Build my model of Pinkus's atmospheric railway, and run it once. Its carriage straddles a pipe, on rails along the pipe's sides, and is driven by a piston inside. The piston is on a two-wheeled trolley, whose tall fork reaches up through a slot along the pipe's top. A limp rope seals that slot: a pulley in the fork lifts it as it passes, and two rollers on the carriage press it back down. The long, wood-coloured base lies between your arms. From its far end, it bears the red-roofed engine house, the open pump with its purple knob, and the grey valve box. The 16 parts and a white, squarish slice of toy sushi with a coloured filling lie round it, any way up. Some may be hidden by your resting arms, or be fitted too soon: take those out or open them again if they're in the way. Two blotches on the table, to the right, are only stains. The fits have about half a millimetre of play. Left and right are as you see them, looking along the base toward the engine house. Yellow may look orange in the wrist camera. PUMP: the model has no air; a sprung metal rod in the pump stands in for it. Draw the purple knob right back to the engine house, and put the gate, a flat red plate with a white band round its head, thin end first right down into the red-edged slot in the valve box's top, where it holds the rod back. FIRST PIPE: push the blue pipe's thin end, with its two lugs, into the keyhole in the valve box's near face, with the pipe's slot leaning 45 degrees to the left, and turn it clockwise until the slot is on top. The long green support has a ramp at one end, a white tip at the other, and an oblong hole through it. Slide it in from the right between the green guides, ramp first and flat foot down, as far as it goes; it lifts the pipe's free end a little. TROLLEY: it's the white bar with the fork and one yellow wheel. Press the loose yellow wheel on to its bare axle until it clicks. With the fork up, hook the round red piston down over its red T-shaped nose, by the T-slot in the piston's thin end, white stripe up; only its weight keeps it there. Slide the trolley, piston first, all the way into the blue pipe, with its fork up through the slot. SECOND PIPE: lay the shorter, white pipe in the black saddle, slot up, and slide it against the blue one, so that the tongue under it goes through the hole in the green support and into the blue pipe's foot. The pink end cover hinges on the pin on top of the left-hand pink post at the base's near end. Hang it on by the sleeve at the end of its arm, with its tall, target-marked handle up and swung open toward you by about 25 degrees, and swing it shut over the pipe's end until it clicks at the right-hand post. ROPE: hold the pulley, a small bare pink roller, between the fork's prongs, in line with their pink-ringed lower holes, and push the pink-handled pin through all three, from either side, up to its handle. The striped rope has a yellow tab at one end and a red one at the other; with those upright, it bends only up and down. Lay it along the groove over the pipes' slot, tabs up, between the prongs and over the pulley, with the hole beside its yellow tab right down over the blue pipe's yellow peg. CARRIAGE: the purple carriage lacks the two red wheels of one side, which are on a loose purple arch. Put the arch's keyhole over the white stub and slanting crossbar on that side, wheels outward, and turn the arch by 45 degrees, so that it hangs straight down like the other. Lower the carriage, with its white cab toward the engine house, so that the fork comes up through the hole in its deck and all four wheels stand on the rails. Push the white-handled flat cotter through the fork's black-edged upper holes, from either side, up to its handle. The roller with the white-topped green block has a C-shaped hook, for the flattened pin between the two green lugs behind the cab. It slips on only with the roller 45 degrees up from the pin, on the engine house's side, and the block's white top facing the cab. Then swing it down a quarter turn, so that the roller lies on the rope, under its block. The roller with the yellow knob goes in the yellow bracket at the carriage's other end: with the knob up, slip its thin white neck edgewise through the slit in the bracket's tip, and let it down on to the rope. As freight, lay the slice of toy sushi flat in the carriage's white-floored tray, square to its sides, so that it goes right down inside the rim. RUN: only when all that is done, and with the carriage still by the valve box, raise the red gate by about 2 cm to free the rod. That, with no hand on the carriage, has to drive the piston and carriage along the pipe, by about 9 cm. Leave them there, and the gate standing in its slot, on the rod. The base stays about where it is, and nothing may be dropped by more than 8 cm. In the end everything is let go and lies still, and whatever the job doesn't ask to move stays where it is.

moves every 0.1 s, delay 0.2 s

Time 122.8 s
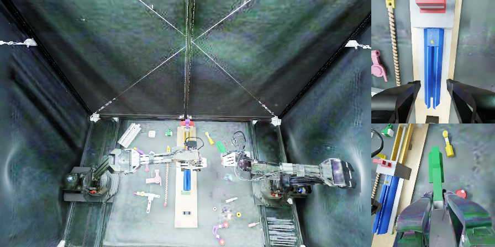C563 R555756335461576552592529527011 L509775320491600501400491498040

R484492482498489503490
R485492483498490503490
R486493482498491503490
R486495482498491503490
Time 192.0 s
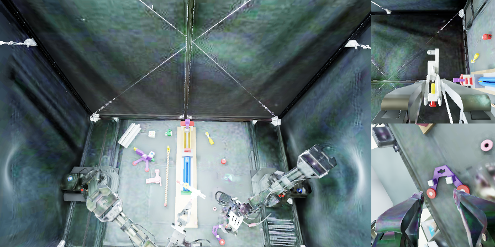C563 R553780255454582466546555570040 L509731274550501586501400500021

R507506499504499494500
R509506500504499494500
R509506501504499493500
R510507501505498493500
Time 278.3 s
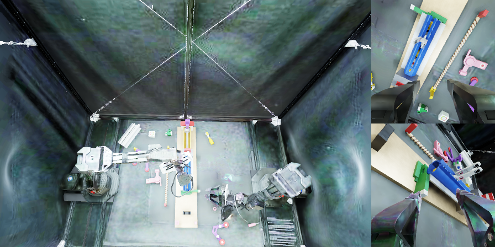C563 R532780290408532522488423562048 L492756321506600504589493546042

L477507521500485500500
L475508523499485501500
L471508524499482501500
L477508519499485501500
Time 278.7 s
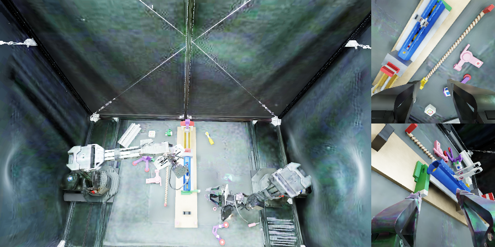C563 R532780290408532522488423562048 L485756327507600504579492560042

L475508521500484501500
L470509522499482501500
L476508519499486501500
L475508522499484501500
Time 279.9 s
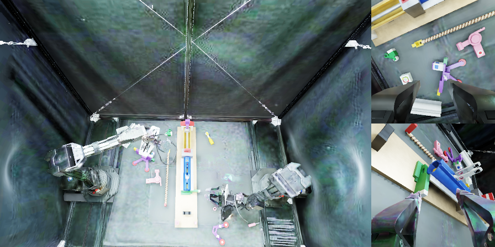C563 R532780290408532522488423562048 L461756345509599507537491593042

L473510520498483502500
L470510521498481502500
L475509518498485501500
L474510520498484501500
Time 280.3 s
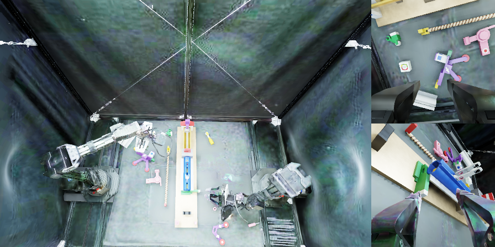C563 R532780290408532522488423562048 L453756351508599508519491598042

L471511521498482501500
L476510518498485502500
L473510519498484501500
L470510520498481501500
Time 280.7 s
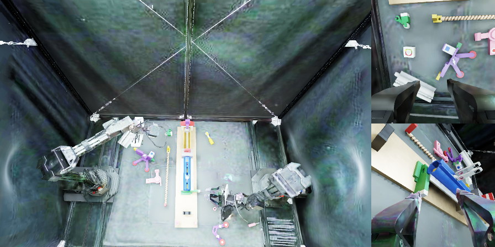C563 R532780290408532522488423562048 L445756358509599509501491600042

L475509517498485501500
L473510518497484502500
L470511520497481501500
L475510516497485501500
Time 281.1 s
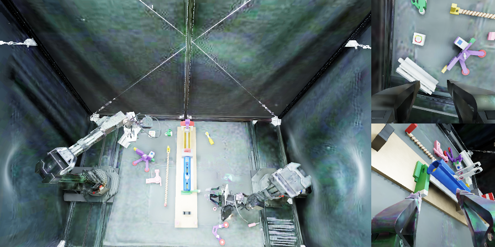C563 R532780290408532522488423562048 L437756364508599511483491598042

L474510518497484501500
L471511520497482501500
L467515522497477501500
L468519522497476500500
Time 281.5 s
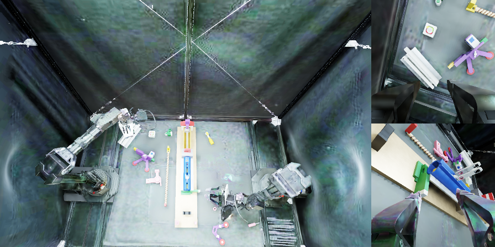C563 R532780290408532522488423562048 L429756369508599511466492594042

L476528517497476500500
L480535513496476500500
L487540508496478500500
L490542504496481500500
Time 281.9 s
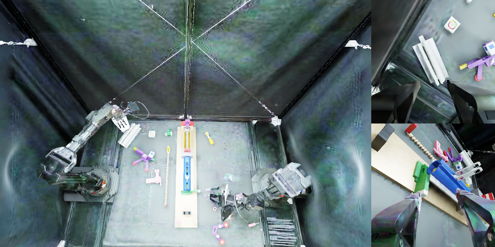C563 R532780290408532522488423562048 L420759376507599513441493581042

L493539502496485501500
L495534500496488501500
L495530500497490502500
L494527499497491502500
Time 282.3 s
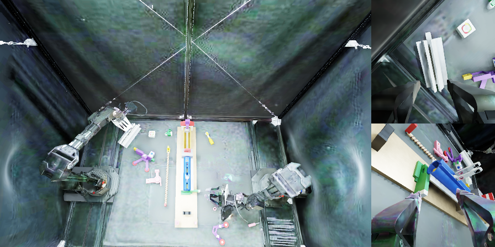C563 R532780290408532522488423562048 L419768378507599514426496567042

L495525498496493502500
L495522498496494502500
L495521498497495502500
L495521498497495501500
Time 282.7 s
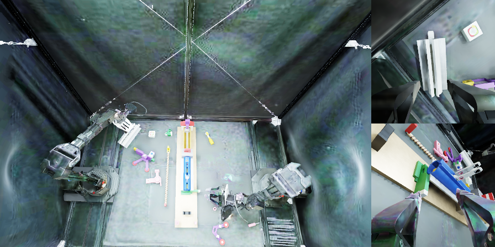C563 R532780290408532522488423562048 L419773379506599514420496560042

L495521497497494501500
L495519498496495502500
L494516497496497502500
L495514498497498502500
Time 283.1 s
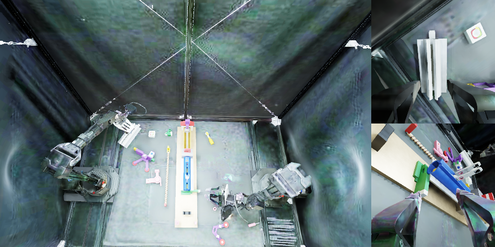C563 R532780290408532522488423562048 L419776379506599515417497556042

L494513497497498502500
L494512497497499502500
L494512497496499502500
L495509499497499502500
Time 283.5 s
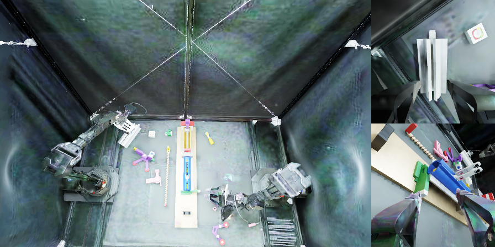C563 R532780290408532522488423562048 L419777379506599514417497555042

L497506499
L499502499
hold
hold
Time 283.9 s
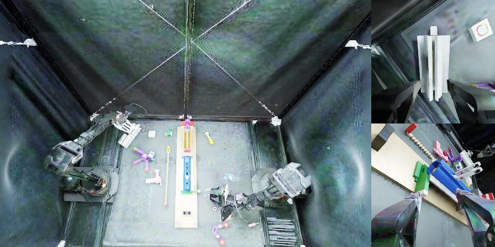C563 R532780290408532522488423562048 L418780378504599512416497555042

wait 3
L500509502
L501517502
L502518503
L501515503
L501513503
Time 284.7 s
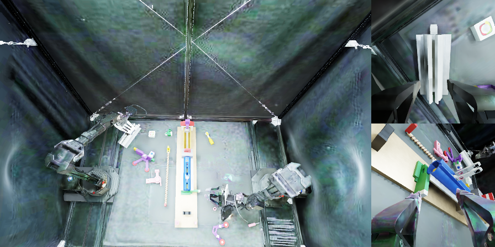C563 R532780290408532522488423562048 L418783378504599511416497555042

L501511503
L500509502500500499500
L500506501
L500506501
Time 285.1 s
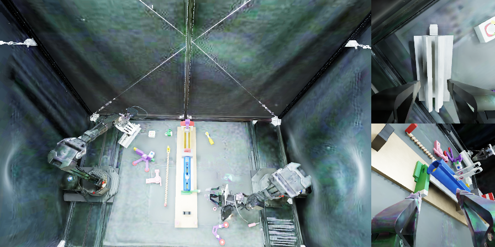C563 R532780290408532522488423562048 L418788379504599511416497555042

L501506502
L501507501
L501504501
L500502501
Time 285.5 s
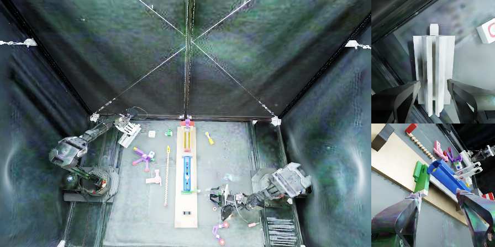C563 R532780290408532522488423562048 L418790379504599511416498554042

hold
hold
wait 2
L500500501501500500460
L500500500501500500460
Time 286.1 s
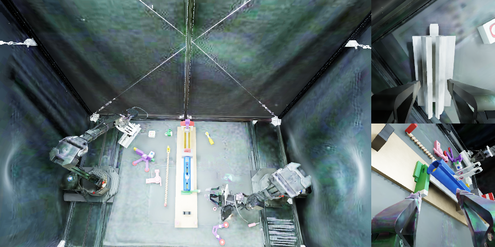C563 R532780290408532522488423562048 L418791380504599511416498555042

L500499500500500499473
L500500499500500500480
L500499500500500500480
L500500499500500500480
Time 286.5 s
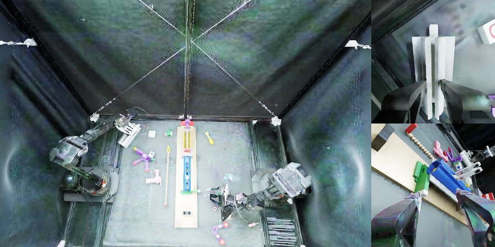C563 R532780290408532522488423562048 L419791380505599511416498555021

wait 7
R500500502 L500494500
R500500502 L500488500
R500501503 L500482501
R500501504 L502478505
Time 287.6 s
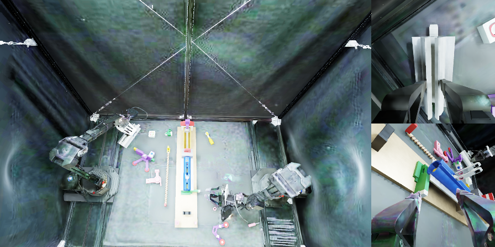C563 R532780290408532522488423562048 L418791379504599510416498555021

R501502505 L503477507
R501502505 L503480507
R502502504 L503479507
R502502503 L502478506502499499490
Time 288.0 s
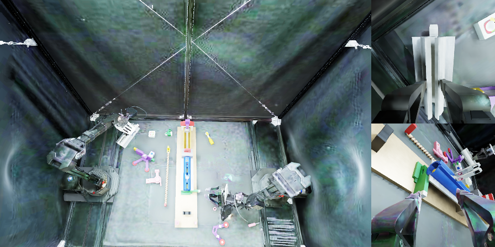C563 R532780290408532521488423562048 L418786378504600509416498555021

R502502503 L503476506502498499490
R502502503 L503476507503498499490
R502502503 L503476506502498499490
R501502502 L503476506
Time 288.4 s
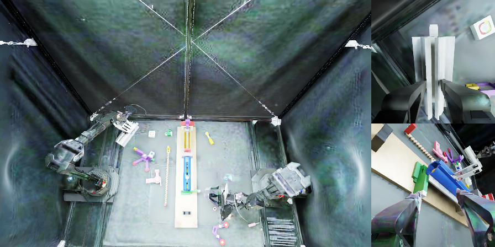C563 R532780291408532521488423562048 L418780378504600508416499554021

L503476506502498499490
L503478506503498499490
L504478504502498499490
L506478502
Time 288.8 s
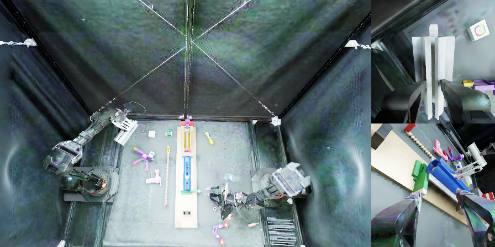C563 R532781291408532522488423562048 L418775378503600508415499552021

L508478500502498499490
L509477500
L509477499502499499490
L508477499502499499490
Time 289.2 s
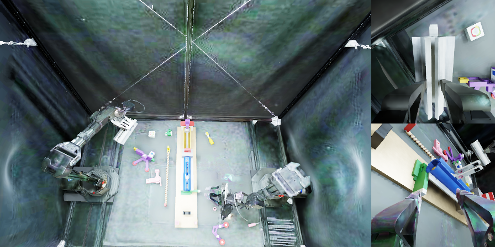C563 R532781291408532522488423562048 L418769377503600508413499549021

L508478499502498499490
L507480500
L510485498
L512488495503499500490
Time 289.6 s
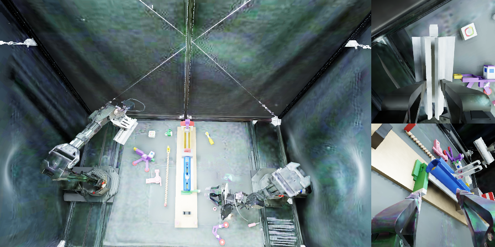C563 R532781291408532522488423562048 L420764375503600508412499548021

L514490492502499500490
L514491491502499499490
L513493490
L513494489501499499490
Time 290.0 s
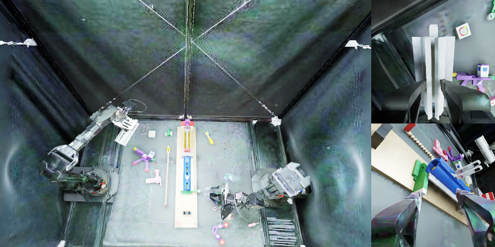C563 R532781291408532522488423562048 L423762372503600508411499546021

L513495488
L511496488501499500490
L512497488
L512497488500499500490
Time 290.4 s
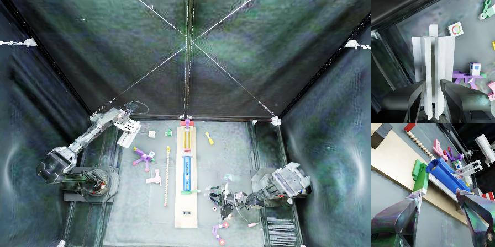C563 R532781291408532522488423562048 L427760368504600509410499544021

L512498488
L512498488500499500490
L512498488
L512498487501499500490
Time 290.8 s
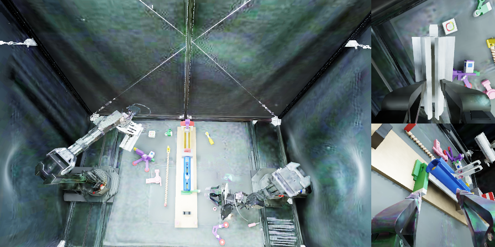C563 R532781291408532522488423562048 L431760363503600508409500542021

L512498487
L512498487501499500490
L512498488
L511498488500499500490
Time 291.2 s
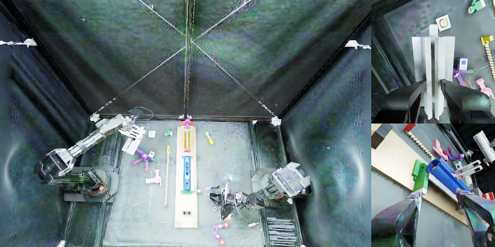C563 R532781291408532522488423562048 L434760359503600508409499541021

L512498488
L512498488500499500490
L513498488
L512498488501499500490
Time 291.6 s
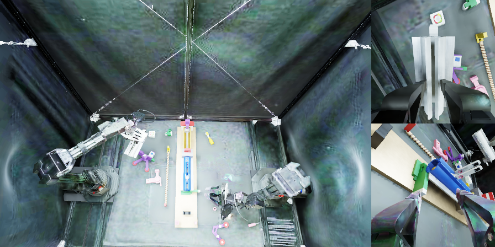C563 R532781291408532522488423562048 L438760354503600508408500539021

L512498488
L512498488501499500490
L512498488
L512498488500499500490
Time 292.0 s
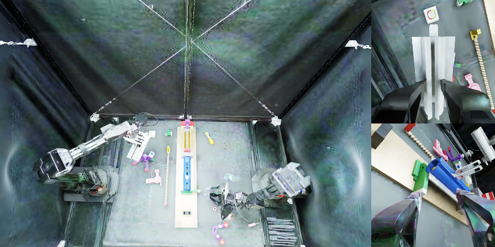C563 R532781291408532522488423562048 L442760349503600508407500537021

L512498488
L513499488500499500490
L514499488
L515498488501499500490
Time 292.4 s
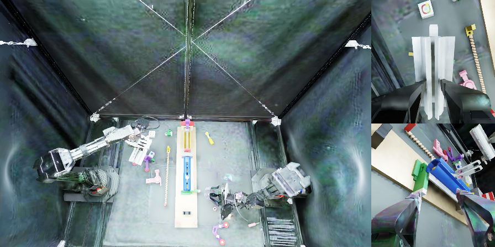C563 R532781291408532522488423562048 L445760345502600507407500536021

L516497489
L515497490501499500490
L515497490
L515497490
